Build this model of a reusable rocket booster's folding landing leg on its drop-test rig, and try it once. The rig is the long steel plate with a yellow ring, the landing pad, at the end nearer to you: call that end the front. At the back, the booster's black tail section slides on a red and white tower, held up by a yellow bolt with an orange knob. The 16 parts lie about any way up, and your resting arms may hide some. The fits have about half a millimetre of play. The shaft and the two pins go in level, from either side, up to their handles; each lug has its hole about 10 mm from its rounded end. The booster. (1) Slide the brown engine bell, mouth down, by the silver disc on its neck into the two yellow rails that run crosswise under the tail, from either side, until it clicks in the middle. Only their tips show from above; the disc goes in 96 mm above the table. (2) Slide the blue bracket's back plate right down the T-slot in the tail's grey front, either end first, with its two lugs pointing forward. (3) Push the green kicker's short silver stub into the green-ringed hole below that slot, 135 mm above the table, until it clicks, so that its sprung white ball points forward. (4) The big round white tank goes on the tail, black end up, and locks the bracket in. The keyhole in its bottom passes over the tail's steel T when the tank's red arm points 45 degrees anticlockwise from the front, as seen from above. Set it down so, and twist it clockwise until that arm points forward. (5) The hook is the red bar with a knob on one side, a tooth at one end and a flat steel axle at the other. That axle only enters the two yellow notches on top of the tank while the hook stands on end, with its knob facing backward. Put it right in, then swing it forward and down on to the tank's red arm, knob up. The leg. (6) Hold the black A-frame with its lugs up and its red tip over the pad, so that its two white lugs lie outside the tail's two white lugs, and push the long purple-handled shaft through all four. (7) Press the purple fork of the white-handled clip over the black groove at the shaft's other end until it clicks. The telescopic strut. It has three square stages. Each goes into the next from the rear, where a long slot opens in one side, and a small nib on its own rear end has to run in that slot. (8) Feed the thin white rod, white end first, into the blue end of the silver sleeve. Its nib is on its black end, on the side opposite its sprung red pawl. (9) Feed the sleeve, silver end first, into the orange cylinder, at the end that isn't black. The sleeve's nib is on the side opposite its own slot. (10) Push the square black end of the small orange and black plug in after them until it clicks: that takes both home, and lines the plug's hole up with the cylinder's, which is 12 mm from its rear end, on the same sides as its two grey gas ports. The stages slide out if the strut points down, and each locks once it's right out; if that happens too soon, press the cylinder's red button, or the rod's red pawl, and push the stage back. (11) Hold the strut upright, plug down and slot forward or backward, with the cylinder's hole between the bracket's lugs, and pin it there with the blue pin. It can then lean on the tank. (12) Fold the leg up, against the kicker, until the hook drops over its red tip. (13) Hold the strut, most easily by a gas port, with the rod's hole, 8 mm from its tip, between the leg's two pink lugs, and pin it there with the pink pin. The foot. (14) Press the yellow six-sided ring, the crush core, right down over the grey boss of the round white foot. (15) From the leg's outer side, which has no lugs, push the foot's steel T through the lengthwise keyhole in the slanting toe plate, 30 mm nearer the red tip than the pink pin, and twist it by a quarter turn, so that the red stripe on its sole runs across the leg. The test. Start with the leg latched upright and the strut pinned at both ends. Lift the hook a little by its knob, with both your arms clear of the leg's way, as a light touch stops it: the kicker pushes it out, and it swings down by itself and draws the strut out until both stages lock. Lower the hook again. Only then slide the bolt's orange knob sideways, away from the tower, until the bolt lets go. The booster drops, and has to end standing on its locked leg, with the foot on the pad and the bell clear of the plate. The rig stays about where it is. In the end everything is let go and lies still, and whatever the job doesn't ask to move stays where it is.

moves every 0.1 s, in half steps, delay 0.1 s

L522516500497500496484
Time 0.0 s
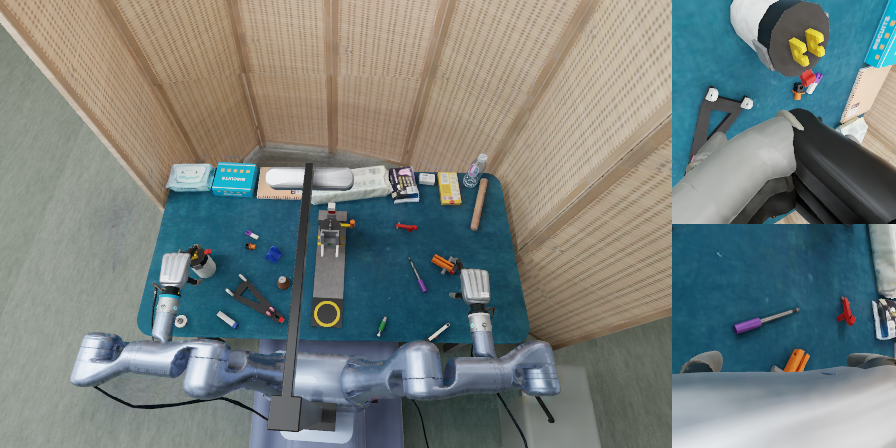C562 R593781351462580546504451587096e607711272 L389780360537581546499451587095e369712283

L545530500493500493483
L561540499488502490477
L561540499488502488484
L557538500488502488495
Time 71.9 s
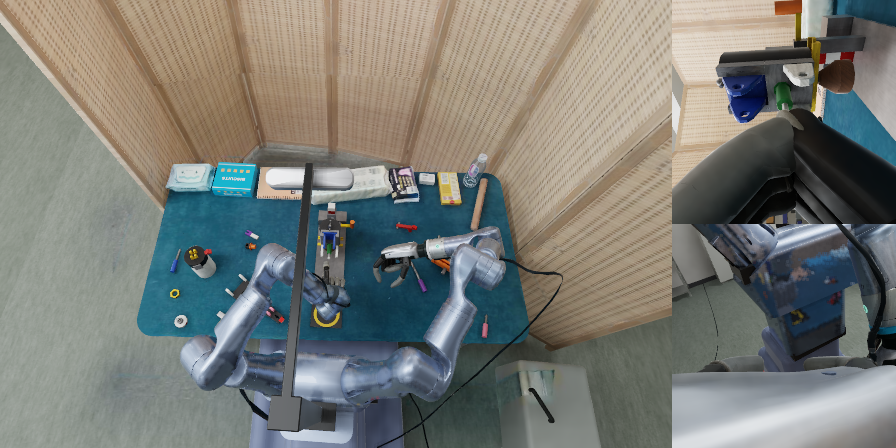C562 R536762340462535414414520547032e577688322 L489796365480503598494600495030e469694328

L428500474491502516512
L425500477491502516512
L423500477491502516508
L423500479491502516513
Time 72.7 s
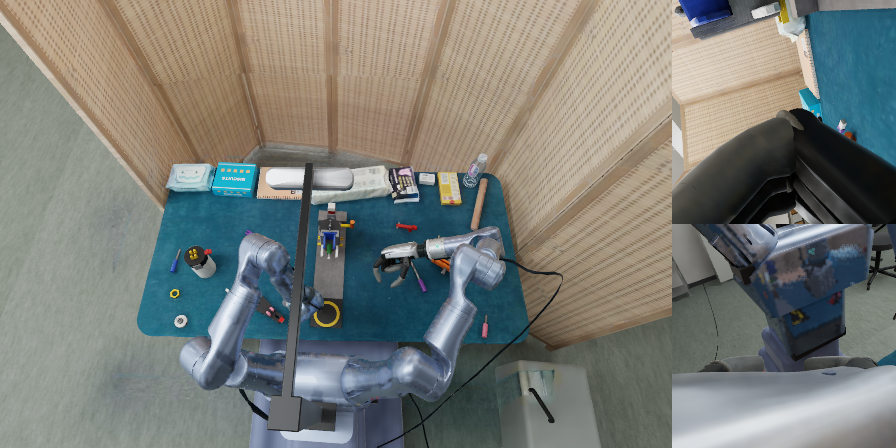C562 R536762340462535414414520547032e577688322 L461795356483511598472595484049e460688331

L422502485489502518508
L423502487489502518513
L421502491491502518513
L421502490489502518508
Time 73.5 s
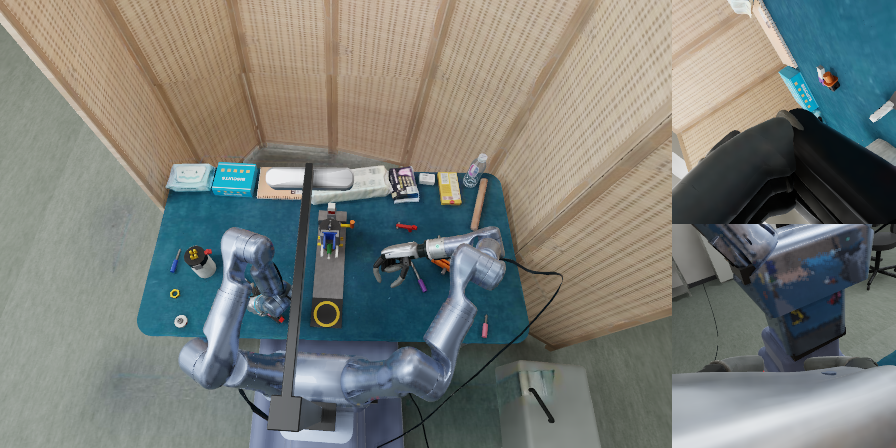C562 R536762340462535414414520547032e577688322 L430796353486522596446580473074e452686334

L420504498488502522512
L425502503489500520507
L426504505488502522507
L424504507488502524507
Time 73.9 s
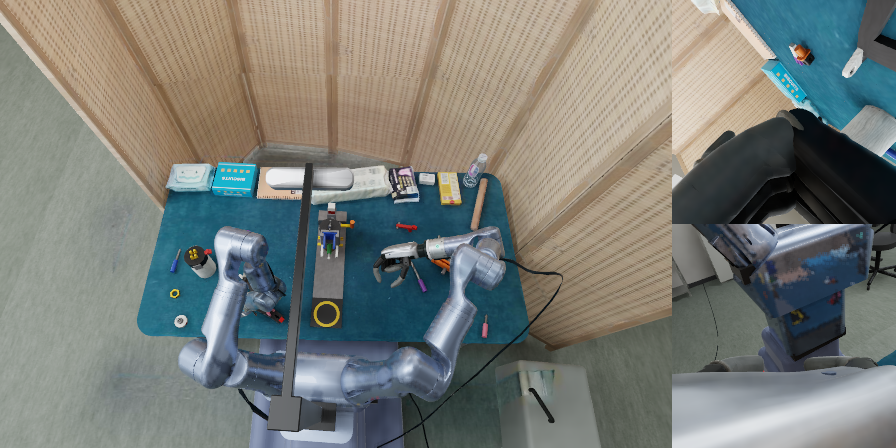C562 R536762340462535414414520547032e577688322 L417797352485529595435569469084e449687335

L438504507491502520505
L439504511490502522500
L429508514485504529500
L450502515493502519500
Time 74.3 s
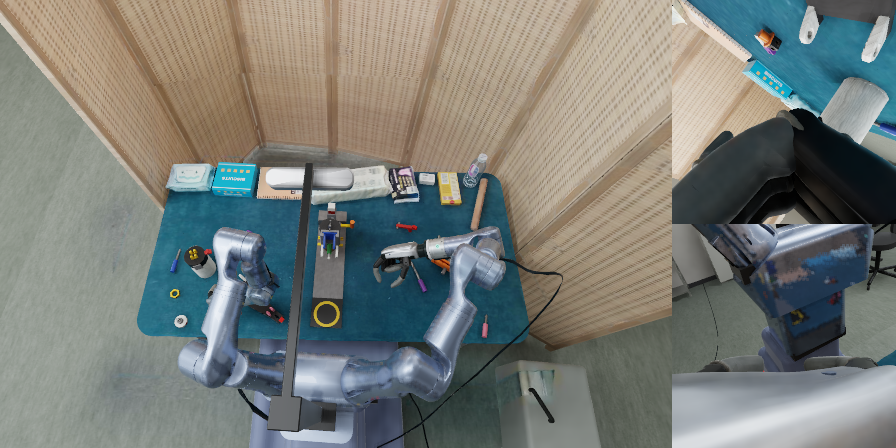C562 R536762340462535414414520547032e577688322 L404798354484536592423554465086e448691337

L454502518493502519500
L446510518484506527500
L440510529485506533500
L447510534485506533500
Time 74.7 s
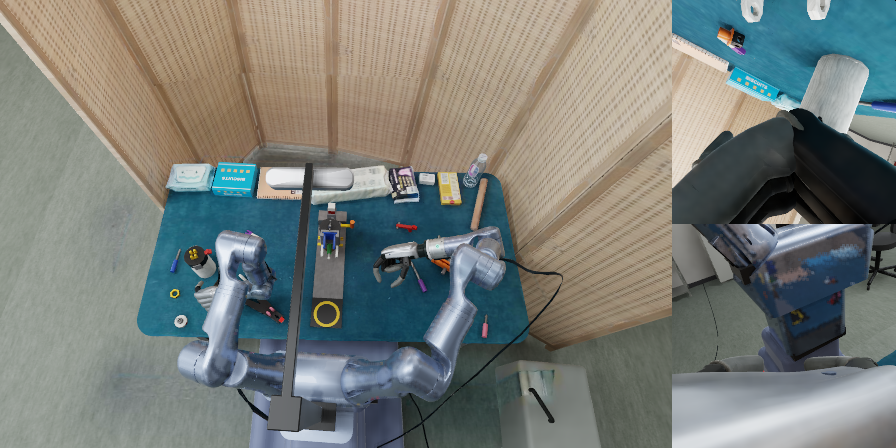C562 R536762340462535414414520547032e577688322 L394800357481542589414536465086e447699338

L455510534487504531500
L463508533490504526500
L472506525493502519500
L475504519495502515500
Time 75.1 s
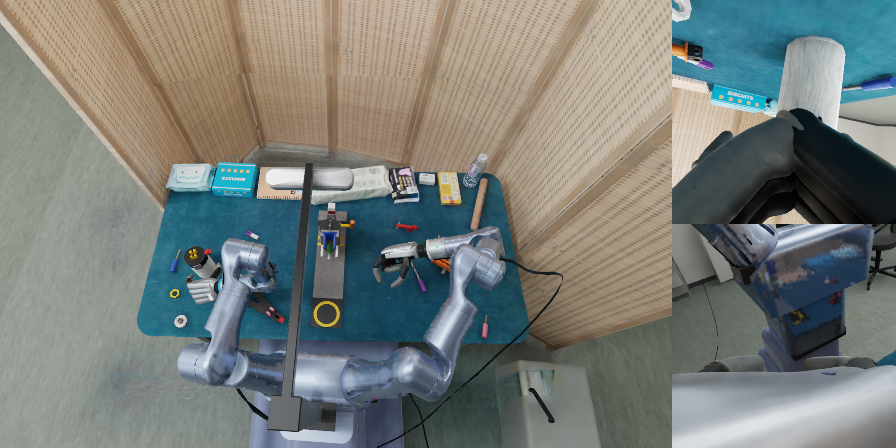C562 R536762340462535414414520547032e577688322 L386802363476547585407512466086e447711338

L476504512496502513500
L479502508498500511500
L483502507497500509500
L483504507497500507500
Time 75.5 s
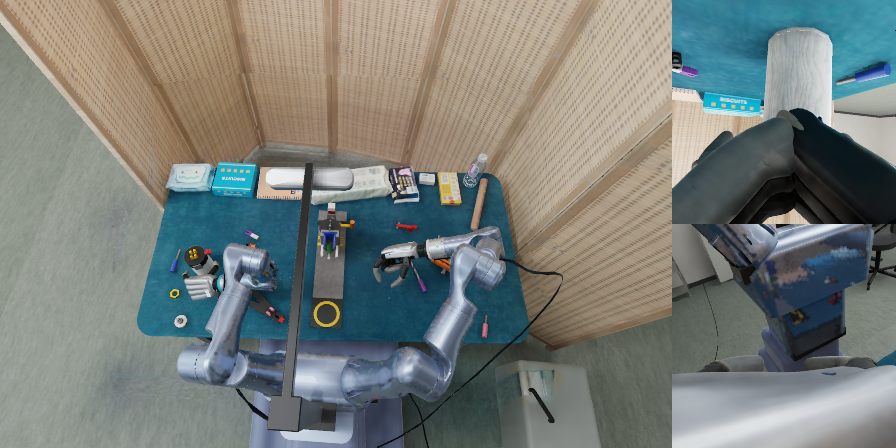C562 R536762340462535414414520547032e577688322 L383803365474548584406505467086e446716338

L483504505497500507500
L483502505497500509500
L487502504497500507500
L490500502
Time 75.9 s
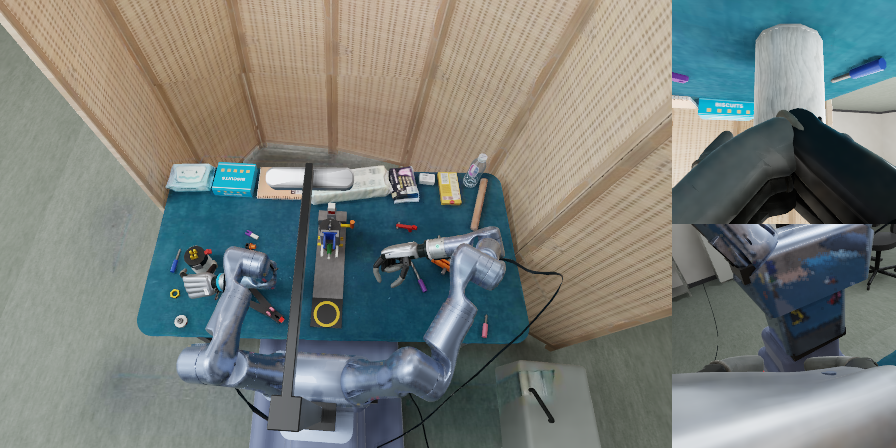C562 R536762340462535414414520547032e577688322 L381804367472549583405500468086e445719337

L494500499
L495500497
L495500497
L495500497
L495500497
hold
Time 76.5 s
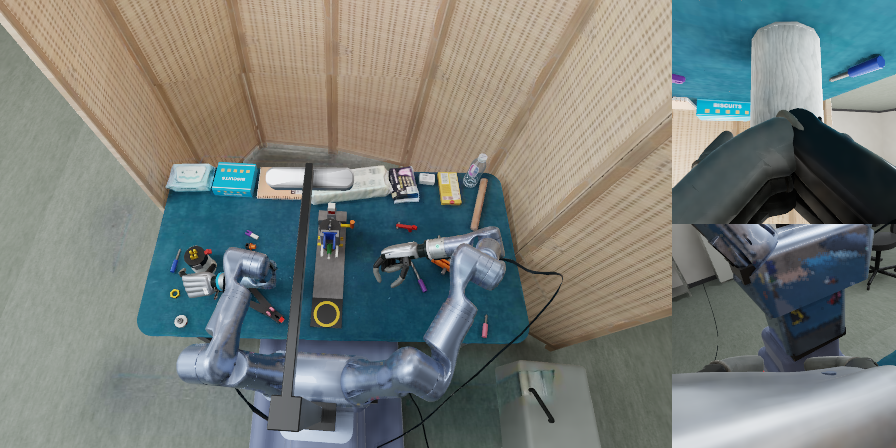C562 R536762340462535414414520547032e577688322 L380804367472549583405499468086e445720337

hold
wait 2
L496506511
L492512522
L492510526
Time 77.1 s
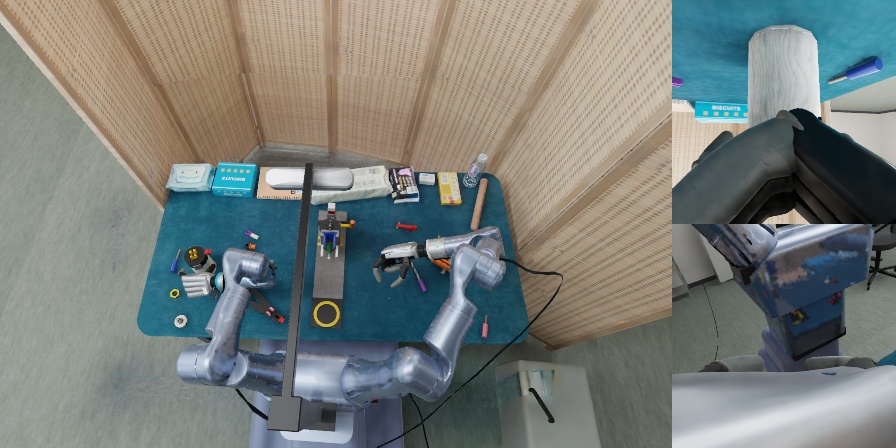C562 R536762340462535414414520547032e577688322 L379805368472550582405499468086e444722337

L494508521
L495506517
L495506515
L496502511
